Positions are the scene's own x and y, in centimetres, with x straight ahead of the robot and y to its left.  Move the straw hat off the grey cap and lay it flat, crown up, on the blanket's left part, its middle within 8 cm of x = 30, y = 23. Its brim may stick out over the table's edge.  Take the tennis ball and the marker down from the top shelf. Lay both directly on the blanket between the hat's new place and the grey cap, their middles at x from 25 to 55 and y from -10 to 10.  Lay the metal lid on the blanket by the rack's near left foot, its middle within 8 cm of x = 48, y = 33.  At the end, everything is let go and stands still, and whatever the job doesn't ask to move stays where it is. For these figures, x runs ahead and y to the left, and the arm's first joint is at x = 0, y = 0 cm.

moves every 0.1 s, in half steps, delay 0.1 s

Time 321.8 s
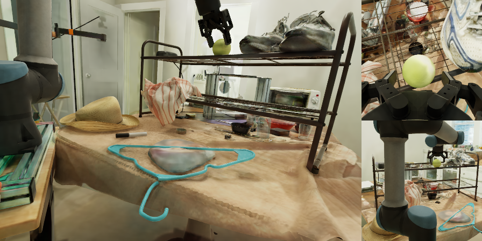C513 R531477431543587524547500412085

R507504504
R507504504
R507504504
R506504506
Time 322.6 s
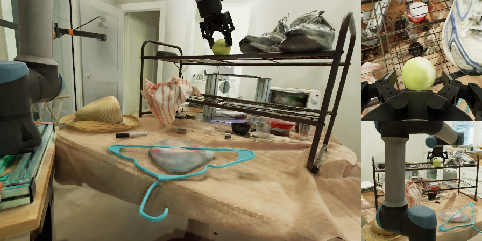C513 R533479432543587524547500412085

R507504504
R505502503
R503500502
hold
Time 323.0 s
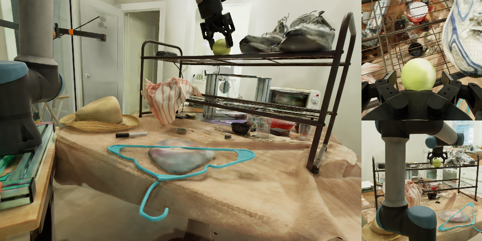C513 R534479432543587524547500412085

hold
hold
R501500503500498500460
R499500502500498500460
R499500502500500500460
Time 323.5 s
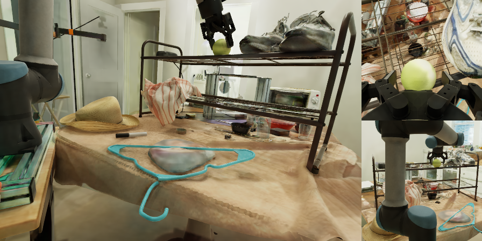C513 R534479433544587524547500412084

hold
R500500500500500500460
R500502500500500500460
R500502500500500500460
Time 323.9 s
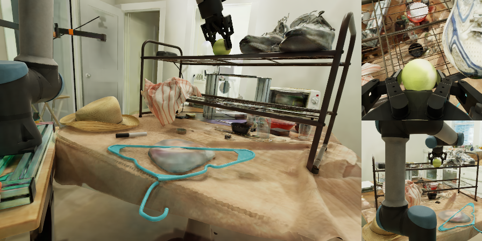C513 R534479433544587524548500412062

R500502500500500500460
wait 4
R495490497
R492478493
R489468491
R489460491
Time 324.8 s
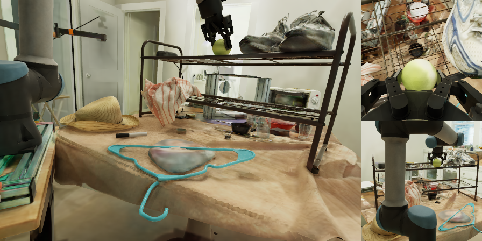C513 R534479433543587524548500412062

R486456485
R482456480
R480456474
R478458473
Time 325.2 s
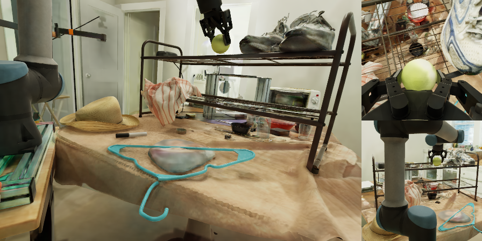C513 R532475431543587524548501412062

R478460471
R476460470
R474460469
R476462470
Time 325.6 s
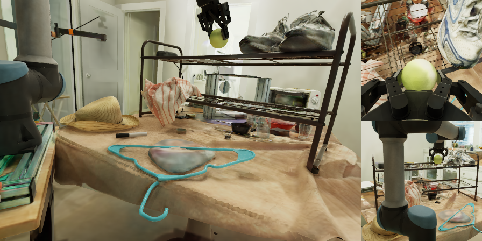C513 R529471429543587524548500412062

R473464470
R473466470
R472466469
R473468470
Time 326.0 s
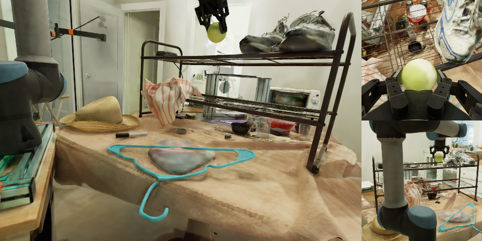C513 R526467425543587524548500412062

R479474476
R485482482
R491488488
R495492493
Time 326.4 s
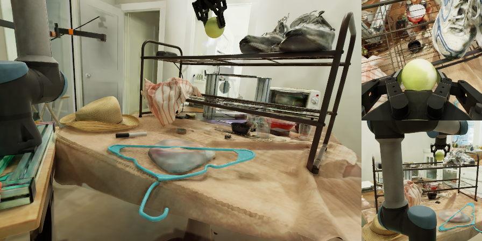C513 R524464423543587524548500412062

R496494495
R498494496
R498496496
R499496497
hold
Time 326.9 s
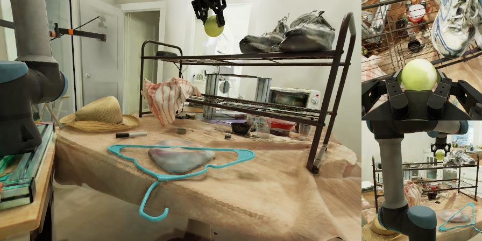C513 R523464422544587524548500412062

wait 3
R498514499
R491552492496498502490
R480610483493498508490
R458676473489496515490
R431738464486496520490
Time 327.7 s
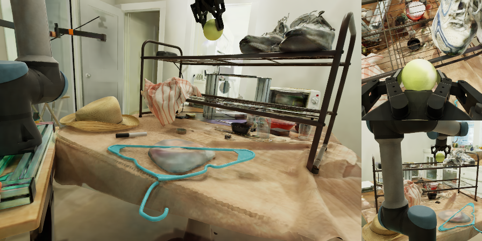C513 R523467422543587523548500412062

R437702470488496516490
R409734465486496520490
R378758463484494523490
R395708469489496519490
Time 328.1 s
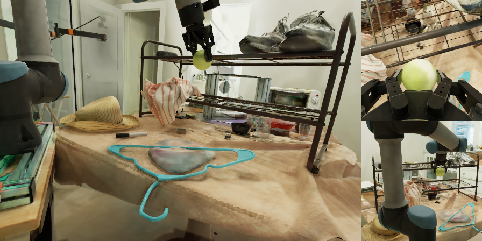C513 R516492418536591520549499413062

R362730466487494522490
R336734467486494524490
R362686475489494519490
R343688475488494521490
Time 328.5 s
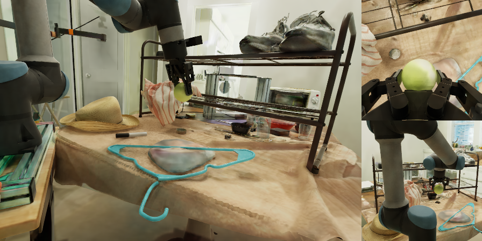C513 R502519414528595515551499414062

R336672478489494519490
R340656480492494518490
R365624486493494517490
R404584490494496510490
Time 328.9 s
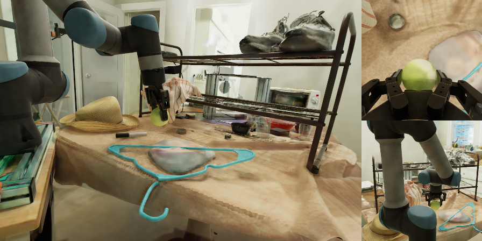C513 R481544411518598511554500416062

R441548493496498507490
R468526495
R483512497
R492506498
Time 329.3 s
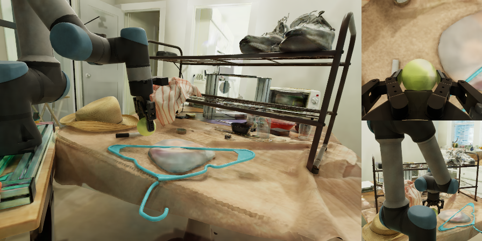C513 R472551410514598510555500416062

R496504500
hold
hold
hold
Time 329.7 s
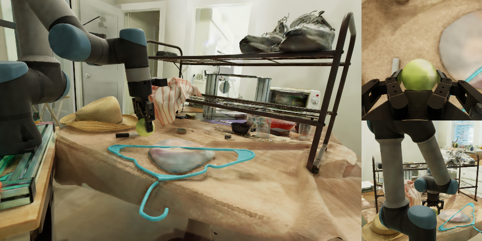C513 R471552410514599509555500416062

R500504500
R500506500
R500508500
R500510500
R500510500
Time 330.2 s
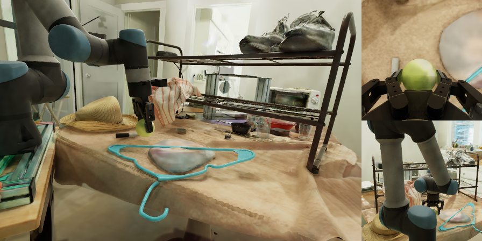C513 R471552410514599509555500416062

R500510500
R500510500
R500510500
R500510500
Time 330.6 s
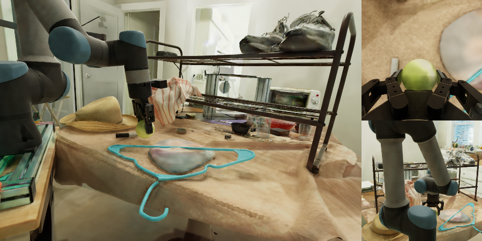C513 R471553410514599509555500416062

R500510500
R500508500
R500508500
R500508500
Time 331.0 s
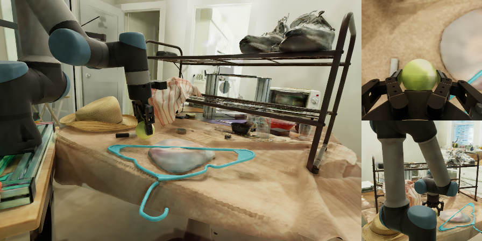C513 R471554410514599509555500416062

R500510500
R500508500
R502506501
hold
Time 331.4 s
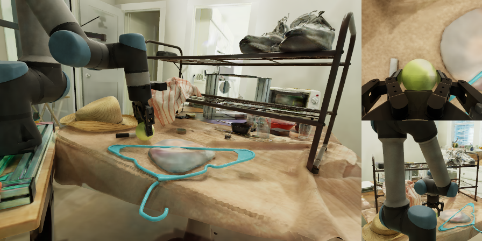C513 R471555410514599509555500416062

hold
R500500500500500500514
R500500500500500500514
R500498500500500500514
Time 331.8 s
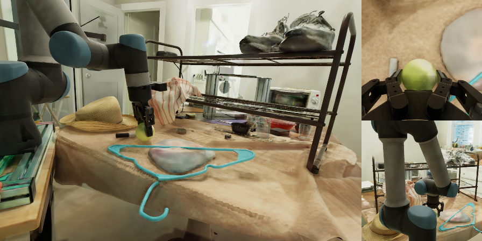C513 R471556410514599509555500416062

R500498500500500500514
R500496500500500500510
R500496500
R502484501
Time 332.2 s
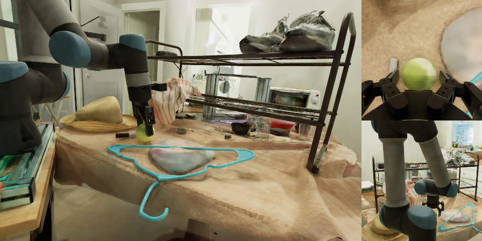C513 R471556410514599509555500416076

R502472501
R502460501
R502454501
R502450501
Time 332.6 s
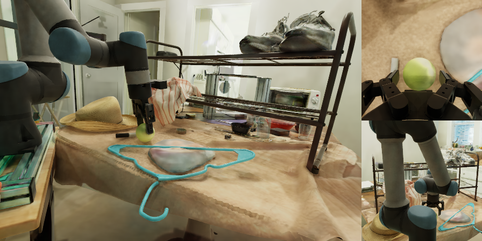C513 R471554410514599509555500416076

R502448501
R502446501
R502452501
R502464501
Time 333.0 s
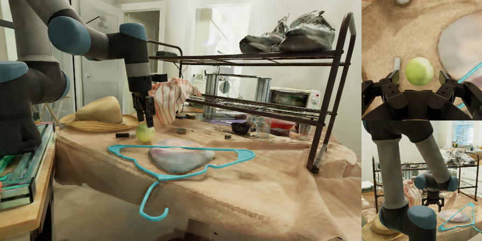C513 R471548410514599509555500416076

R502476501
R502484501
R502490501
R502494501
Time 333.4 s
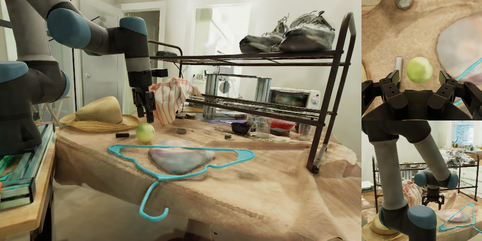C513 R471544410514599509555500416076

hold
hold
hold
hold
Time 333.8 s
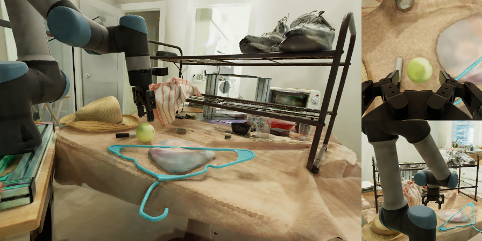C513 R471543410514599509555500416075

hold
R502504501502496501500
R507504509504490500500
R517506519508480502500
R528508531512468503500
R543510541518456501500
R555514553524444502500
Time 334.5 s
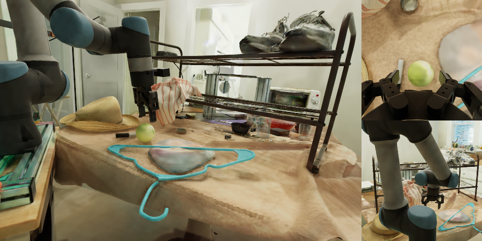C513 R472544411513598512559502419075

R566516562529434498500
R572518570534428497500
R579518574537422492500
R585520577541422489500
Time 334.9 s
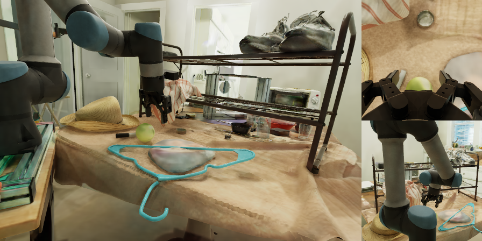C513 R480546419508596526579510440075

R587520577542422483500
R587522574544424480500
R585522568544430477500
R580522561542436476500
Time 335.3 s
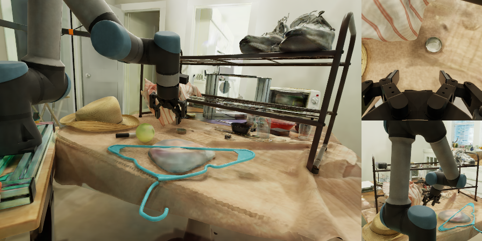C513 R490548428502590544595513471075

R573520554539444477500
R564518545535454476500
R553514536530464480500
R540512526521474484500
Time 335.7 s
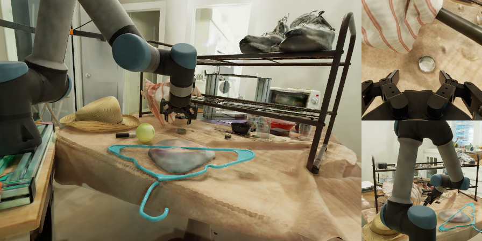C513 R499551436497581558600506497075

R526508515515484490500
R517504507507490495500
R508502502504496498500
R504502500
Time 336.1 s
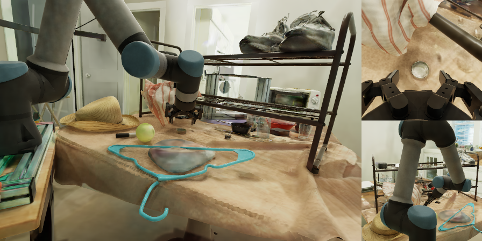C513 R503552438496577564600500506075

hold
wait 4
R500506504500500500494
R499512509500500500494
R499516513500500500494
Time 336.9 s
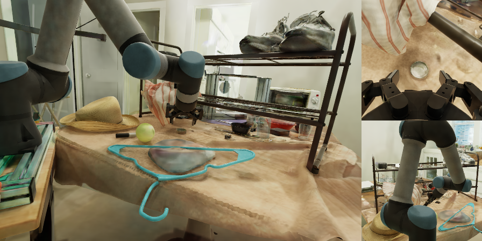C513 R503552438496577564600500506075

R497518517
R496520519
R494520518
R494518518
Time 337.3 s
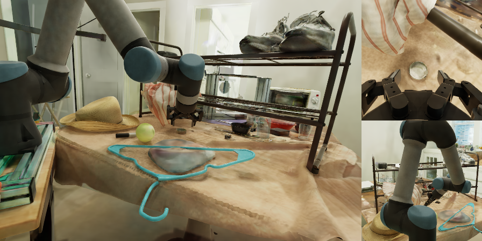C513 R504554439497577564600500506070

R493518517
R494516515
R494516515
R492514514
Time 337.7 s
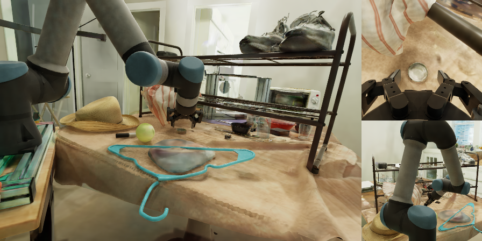C513 R504556441497577564600499506070

R493512512
R493512512
R493510512
R493510512
